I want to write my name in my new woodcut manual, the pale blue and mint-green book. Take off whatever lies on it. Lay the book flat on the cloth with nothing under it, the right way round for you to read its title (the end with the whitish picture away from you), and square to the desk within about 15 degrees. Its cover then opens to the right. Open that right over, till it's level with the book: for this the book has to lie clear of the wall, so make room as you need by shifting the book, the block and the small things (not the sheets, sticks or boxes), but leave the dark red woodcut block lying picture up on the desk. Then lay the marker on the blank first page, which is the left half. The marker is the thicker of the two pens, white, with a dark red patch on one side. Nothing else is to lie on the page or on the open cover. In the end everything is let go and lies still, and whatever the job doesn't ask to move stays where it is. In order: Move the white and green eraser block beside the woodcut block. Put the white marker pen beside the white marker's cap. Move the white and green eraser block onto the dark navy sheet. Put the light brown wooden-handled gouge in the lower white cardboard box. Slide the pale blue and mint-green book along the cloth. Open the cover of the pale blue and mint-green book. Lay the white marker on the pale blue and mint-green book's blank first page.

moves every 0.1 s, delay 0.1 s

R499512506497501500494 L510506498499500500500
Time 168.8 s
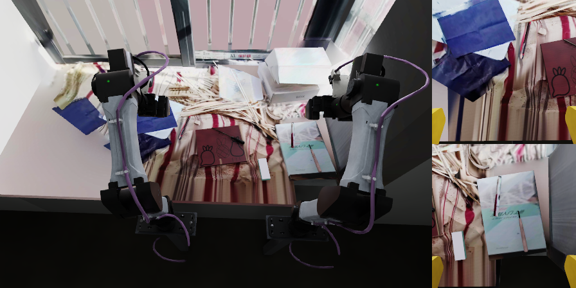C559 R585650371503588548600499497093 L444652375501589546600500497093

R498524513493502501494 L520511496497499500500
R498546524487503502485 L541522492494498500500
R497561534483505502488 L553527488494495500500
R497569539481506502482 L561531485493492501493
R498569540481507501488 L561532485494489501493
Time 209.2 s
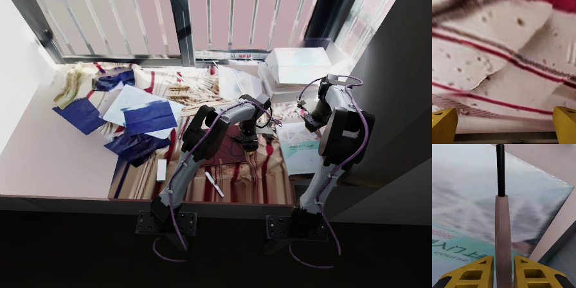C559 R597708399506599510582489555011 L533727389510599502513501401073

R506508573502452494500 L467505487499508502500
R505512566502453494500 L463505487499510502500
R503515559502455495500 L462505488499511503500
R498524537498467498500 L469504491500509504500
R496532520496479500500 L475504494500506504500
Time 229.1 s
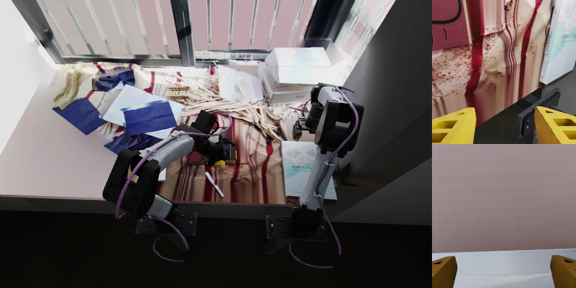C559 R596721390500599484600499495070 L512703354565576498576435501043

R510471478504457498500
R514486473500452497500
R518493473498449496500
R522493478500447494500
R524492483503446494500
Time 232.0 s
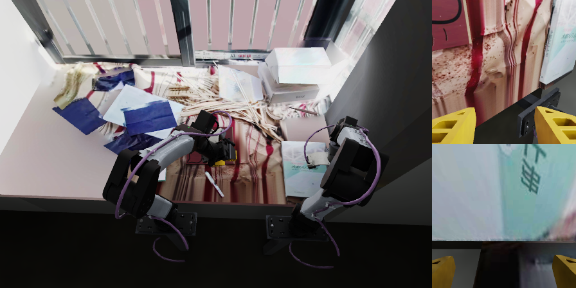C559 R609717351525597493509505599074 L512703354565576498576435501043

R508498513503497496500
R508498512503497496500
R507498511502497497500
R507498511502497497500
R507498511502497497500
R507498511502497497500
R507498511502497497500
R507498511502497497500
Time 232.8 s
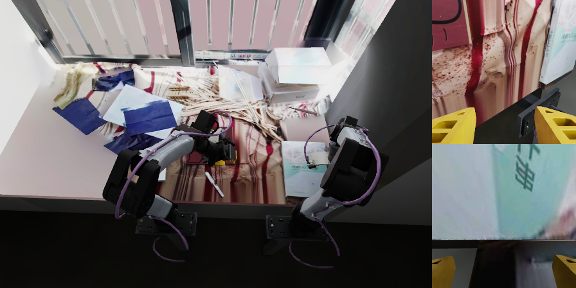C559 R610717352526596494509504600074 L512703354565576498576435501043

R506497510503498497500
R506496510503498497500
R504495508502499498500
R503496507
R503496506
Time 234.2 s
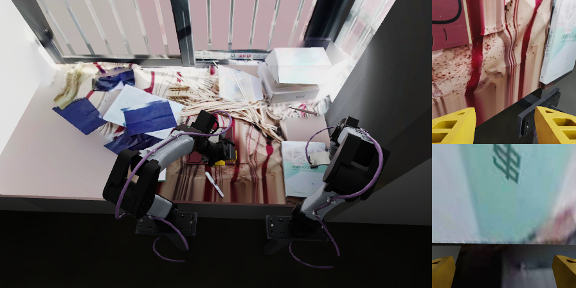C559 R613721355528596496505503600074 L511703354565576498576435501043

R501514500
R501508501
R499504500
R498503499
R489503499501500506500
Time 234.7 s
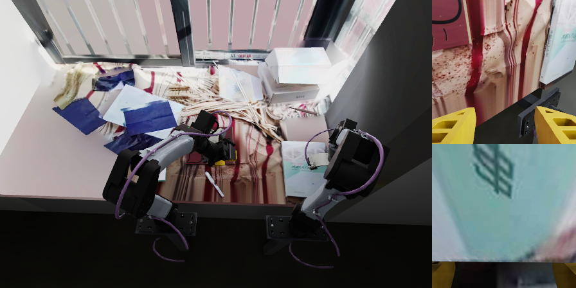C559 R614724356529596497504502600074 L511703354565576498576435501043

R480503500501500512500
R471502501502500517500 L504511499
R463501501501499521500 L509521498
R455501501501499526500 L514531497
R449501500501499529500 L518535499
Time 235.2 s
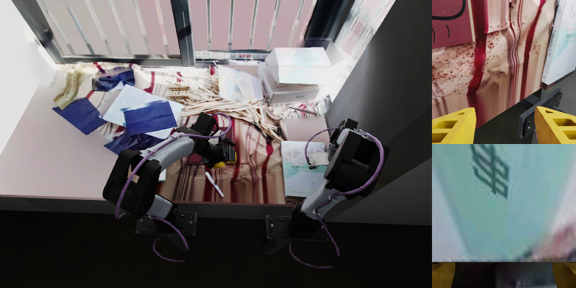C559 R613724356525597498505501600074 L512706353565576497576435503043

R441501500502499534500 L518534503503500499500
R434501500502500538500 L517530507505499499500
R427501500501500537500 L513525510506498499500
R423501499500500534500 L510522510506499499500
R421501497499501528500 L507514510505499499500
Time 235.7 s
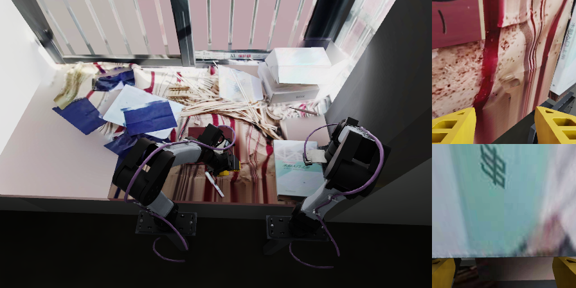C559 R602723358504600502503498600074 L516718350565576495576435504043

R419500495498501524500 L506509509505499500500
R419500491497503521500 L505505507504500500500
R421499489496504520500 L504505505503500501500
R426498488496505518500 L503506503
R430497488496505517500 L503506503
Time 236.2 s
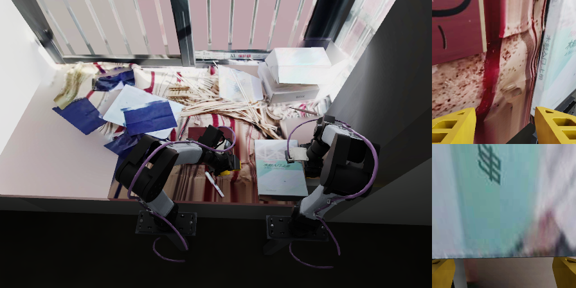C559 R583723361494600503499497600074 L517719352566575498575434503043

R436497488496505516500 L503506503
R442497488496505515500 L503506503
R456497488496506514500 L503506503
R467497488496505512500 L503506503
R475497489496505512500 L503506503
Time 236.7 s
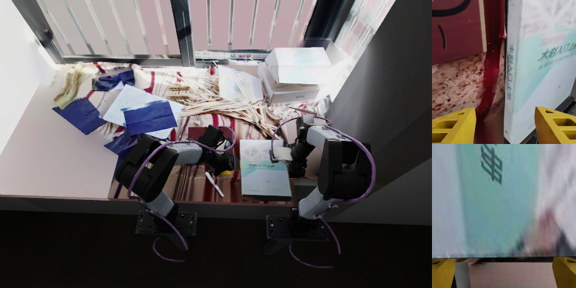C559 R569723360489599503500497600074 L517719352566575498575434503043

R476497489497503511500 L502505503
R477497489497503511500 L501503503
R477497489497503511500 L501501502
R477497489497503511500
R477497489497503511500
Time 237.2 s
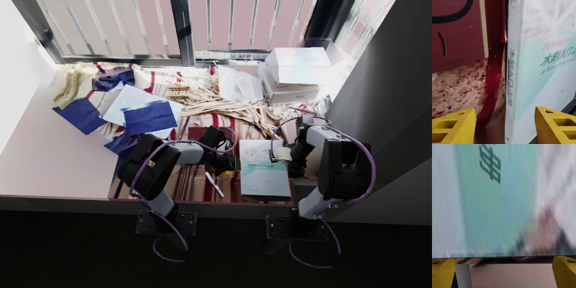C559 R568723360489599503501498600074 L517720353565576499576435502043

R477497489497503511500
R477497489497503511500 L509501500
R477497489497502511500 L517502500500499500500
R477497489497502511500 L525501501
R477497489497502511500 L529497505501498499500
R477497489497502511500 L532492510503497498500
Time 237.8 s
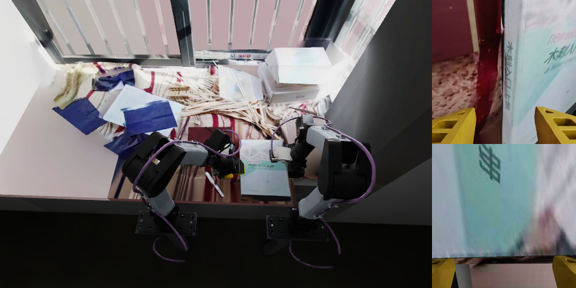C559 R568723360489599503502498600074 L521723350564577496577436502043

R477497489497502511500 L532491510503497498500
R478498490497502511500 L525484510502497498500
R500500500500500500500 L500500500500500500500
hold
hold
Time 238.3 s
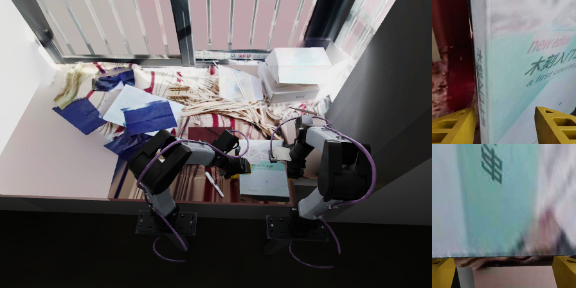C559 R567723360488599503502498600074 L526723350562579497579438504043

hold
L502496503501501497500
L503493506502501495500
L507491507503501494500
L511488507503502493500
L515485506503502493500
L519482506503502493500
L519476507503502493500
L519469508503502493500
L520463507504502493500
L520458507504502492500
L521452507504502491500
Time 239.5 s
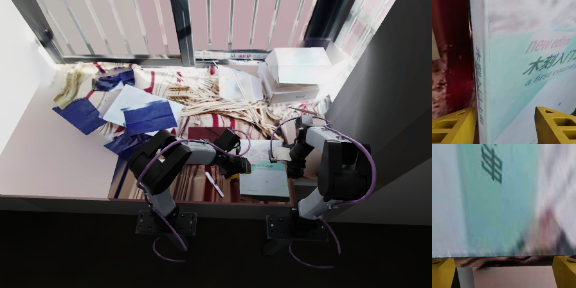C559 R567723360488599503502498600074 L526723350559580497580441505043

L522448507505502489500
L522453507505503489500
L522458507505503488500
L522463507505503488500
L522466507505503488500
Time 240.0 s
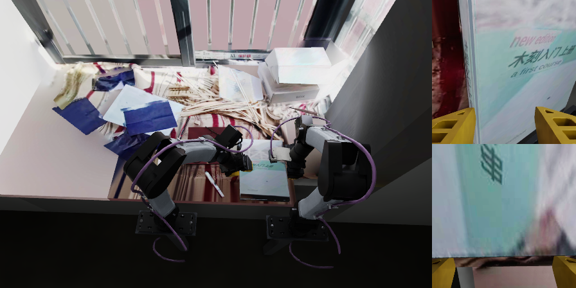C559 R567723360488599503502498600074 L526718350558582497582443506043

L522466507505503487500
L522466507505503487500
L522466507506503487500
L522466507506503487500
L522466507505503487500
L525458507506503487500
L527450506506504487500
L530442506506504487500
L533438506506504487500
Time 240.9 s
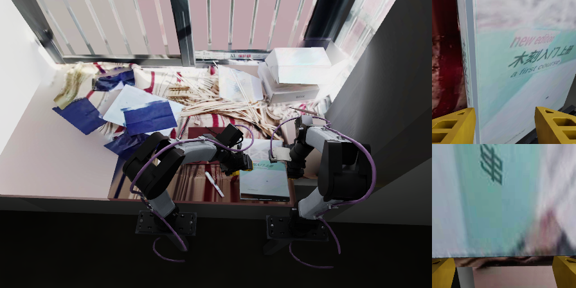C559 R567723360488599503502498600074 L526716350557582497582444507043

L539435505506504486500
L543432505506504484500
L539433505506504482500
L534435505507505480500
L523441506507505479500
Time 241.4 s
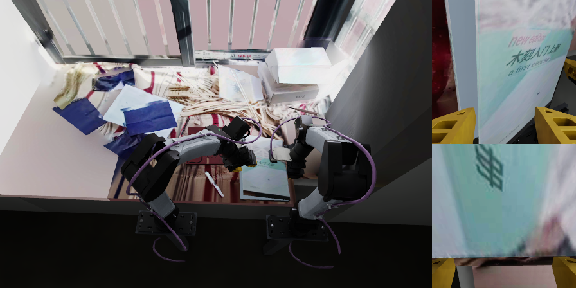C559 R568723360489599503502498600074 L528707350552585496585449508043

L512448507507506480500
R510488499 L500458508506505483500
R522476498 L485471506504504489500
R534453499502505503500 L482491504503504493500
R546433503506508502500 L481510497501505495500
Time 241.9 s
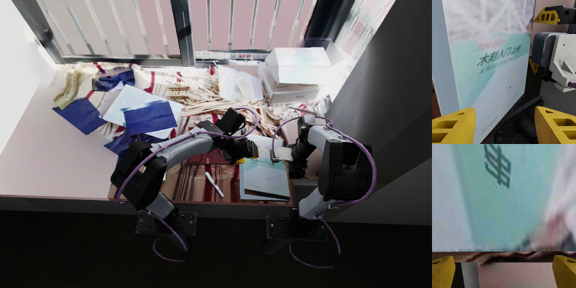C559 R569721359485599501503500600074 L529696354564577501577436504043

R540418507511517506500 L484524494500505497500
R528413505512524510500 L487526497501505496500
R516413502512530515507 L493523502503504494500
R511412502512535517507 L496524504504504494500
R511412503512538519507 L509517503503502492500
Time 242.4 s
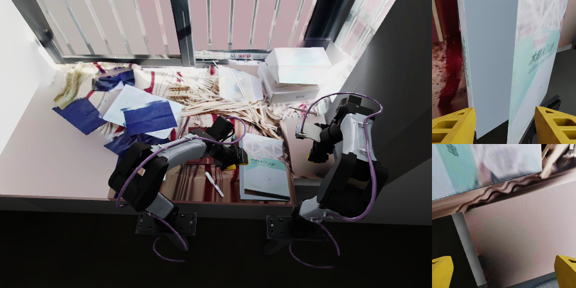C559 R582689366475594523531485594079 L521708352563578499578438505043

R511411504513540519500 L521508502503500490500
R511411505513541520505 L532497502503498488500
R511411506514541520500 L536493501502496488500
R512410506515542520505 L532480501501496491500
R513410507515543521500 L525470504501496494500
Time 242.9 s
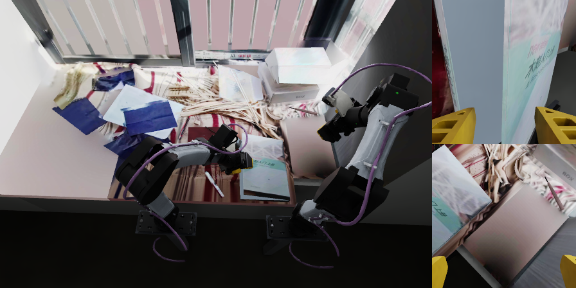C559 R587654370471579553573483566087 L529712351568573500573432504043

R514418507514540519500 L523456506501496496500
R515425507513538518500 L525443507502497496500
R516446506509531515500 L530437504502498497500
R519462506506525512500 L533436500501498498500
R518480505503518507500 L531446498
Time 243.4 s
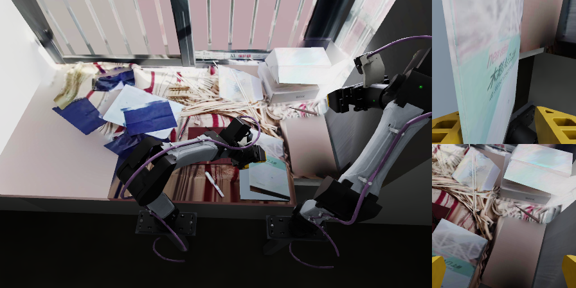C559 R589625372479563575595496530089 L540698352571570502570429504043

R518489503502513502500 L525459498
R517492502502510498500 L512480500498497503500
R516492501502508496500 L503494501498497504500
R516492501502507495500 L498497502499498503500
R516492501503506494500 L499496501
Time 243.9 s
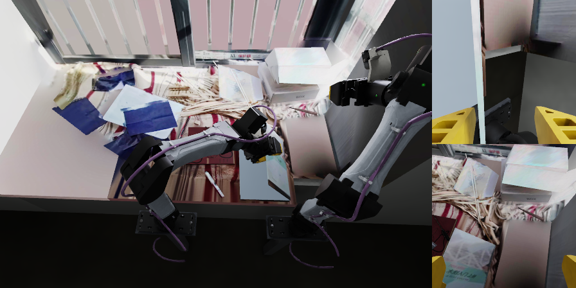C559 R589623373480562576597505522089 L548686351572569503569428505043

R517492502503506494500 L500494502
R517491502503506493500 L501494502
R517491502503506493500 L501493502
R517491502503506493500 L501493502
R517491502503506493500 L501493502
R517491502503506493500 L502493502
R516493502503506494500 L502493502
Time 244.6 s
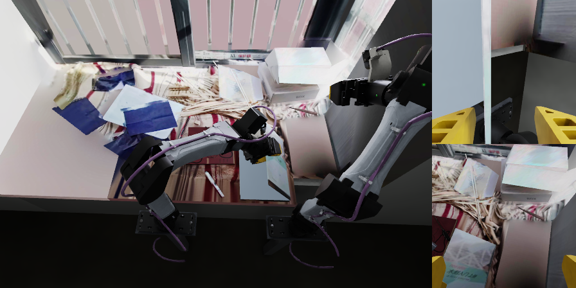C559 R590623373481562576598504521089 L548687351571570502570429505043

R514495502502505495500 L502493502
R510496503502503495500 L501493503
R508496503502502496500 L501493503
R508496504502502496500 L501494503
R507496504502502496500 L501495502
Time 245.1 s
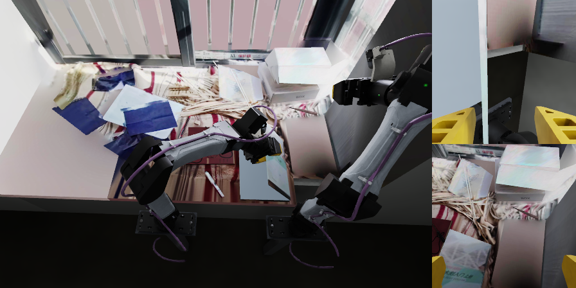C559 R592622372484562577598503518089 L548687351571570503570429505043

R507496503502502496500 L501495502
R507496503502501496500 L501495502
R507496504503501496500 L500497502
R506496504503501496500 L501497502
R506496503502501496500 L501496502
R506497503502501496500 L501496502
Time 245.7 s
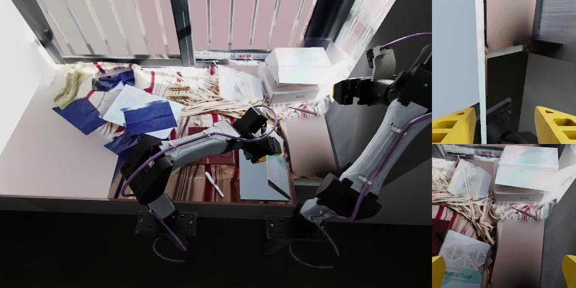C559 R592622373485562577598502517089 L548686351571570503570429505043

R506497503502501496500 L501496502
R506497503502501497500 L501497502
R506497503502501496500 L500497501
R506497503502501496500 L500497501
R506497503502501496500 L500498501
R506497503502501496500 L500498501
R506497503502501496500 L514490500
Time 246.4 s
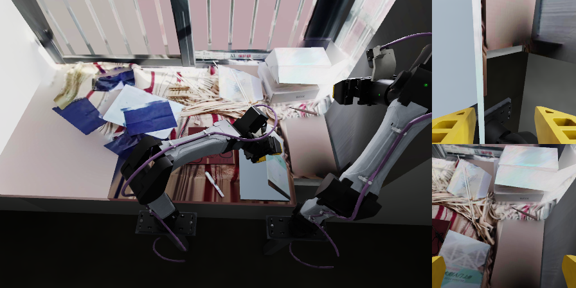C559 R592622373485562577598502517089 L548686351571570503570429505043

R505497503502501497500 L528483498
R504498502 L546478496
R502499501 L556477495
L560485495
L561493495
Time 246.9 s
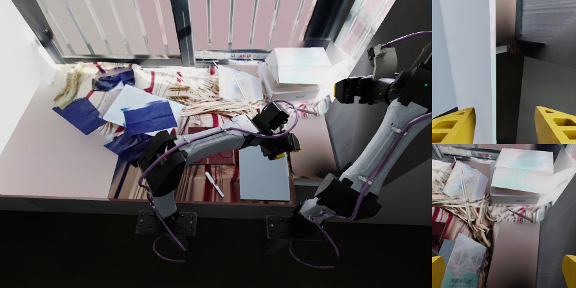C559 R593621373487561578599500517089 L564679350572569502569428503043

L560506496499497501500
L559514496499497501500
L557524497499497501500
L555531498
L548540498
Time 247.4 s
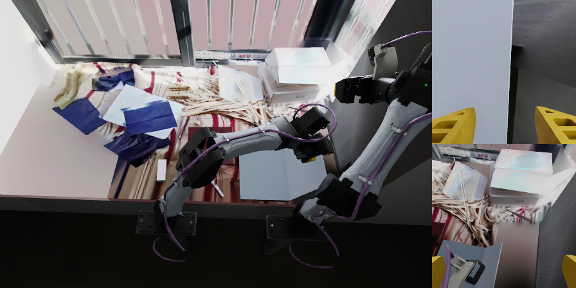C559 R593621374487561579599499517089 L590683348572570502570428504043

L543545499
L530546502
L522544504502498497500
L512538506502499496500
L506539505502499496500
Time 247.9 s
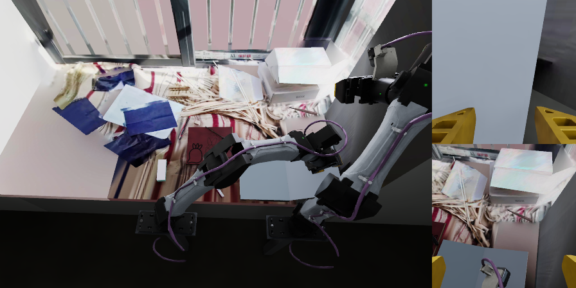C559 R594622374487561578599499516089 L602702347569572501572431505043

L502541504501499497500
L501540504
L501537504
L501533505
L500524505
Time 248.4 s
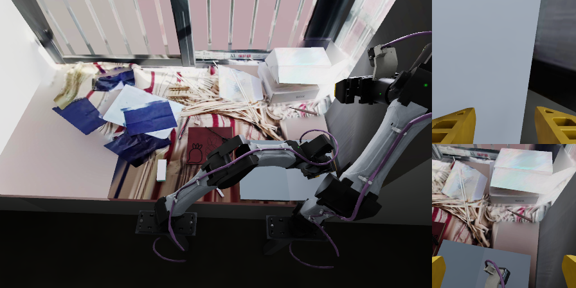C559 R594621374487561578599499516089 L602714347570571502571430505043

L500516504
L492498504
L482487503
L464468504500499502500
L448451504500498503500
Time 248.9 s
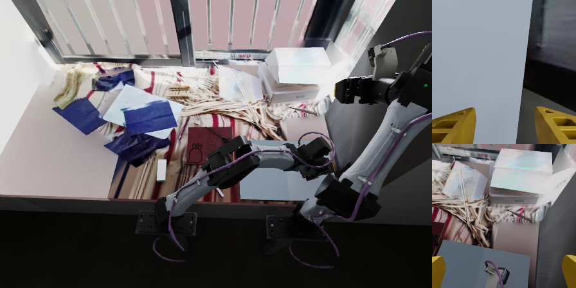C559 R593621373487561578599499516089 L601716347571570502570429505043

L432451506499495508500
L423458506498491511500
L414481503496489516500
L407502501494487522500
L404512500493486524500
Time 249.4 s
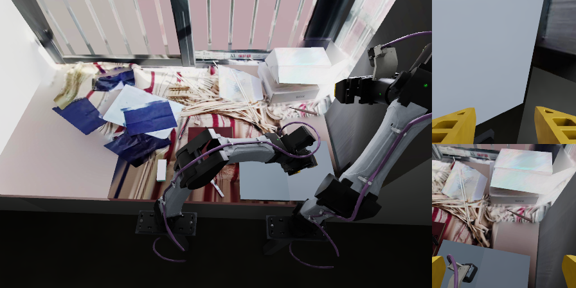C559 R593621373487561578599499516089 L577702346563578505577437513043

L403511501494485524500
L402507500494485523500
L403504499494485523500
L402505498494485523500
L401508496494486525500
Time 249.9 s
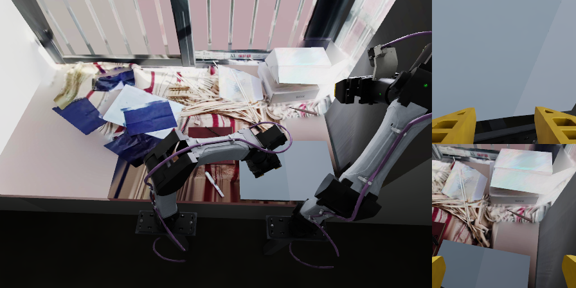C559 R593621373487561578599499516089 L544704346540592506586461531043

L398510494493486525500
L398510493493486526500
L402511491493487525500
L407512489493488525500
L428522488494492520500
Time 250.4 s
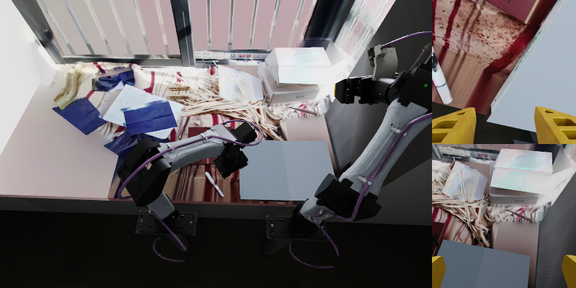C559 R593621373487561578599499516089 L511707346515599504585485550043

L447531489495496515500
L467536490496500510500
L480535494499502505500
L490525499500502503500
L492516500
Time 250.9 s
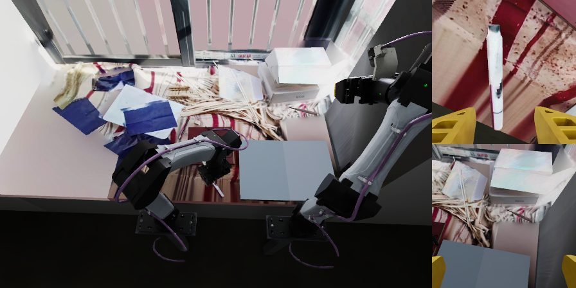C559 R593621373487561578599499516089 L497717342502600499583499556043

L492508501
L490505499
L488506497499501503500
L488505496499501504500
L487506496499501504500
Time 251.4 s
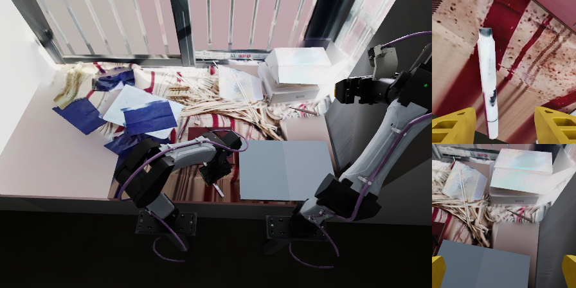C559 R593621373487561578599499516089 L498719343504600500583497556043

L487506496499501504500
L487505496499501504500
L487506495499501504500
L487506495499501504500
L486506495499501504500
L486505495498501504500
L486505495498501504500
L487505495498501504500
L487505495499501504500
L487505495498501504500
L487505495498501504500
L487505495498501504500
L487505495498501504500
L487505495498501504500
L488504495499501504500
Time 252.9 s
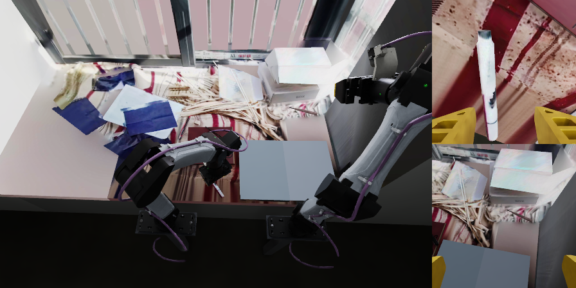C559 R593621373487561578599499516089 L498719344503600500583497556043

L491503495499501503500
L494501497
L495500497
L495500497
L495502496
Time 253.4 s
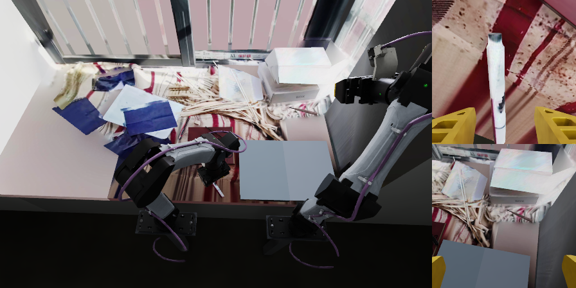C559 R593621373487561578599499516089 L496720343502600500584499555043

L495504496
L495505496
L497506498501501501500
L499506499
L500505500
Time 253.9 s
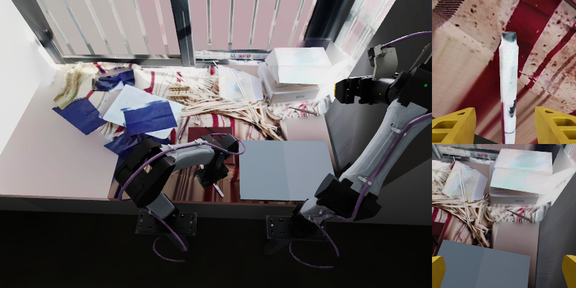C559 R593621373487561578599499516089 L494722341500600498584501555043

L501507500
L501508501
L501508501
L501509500
L501510500
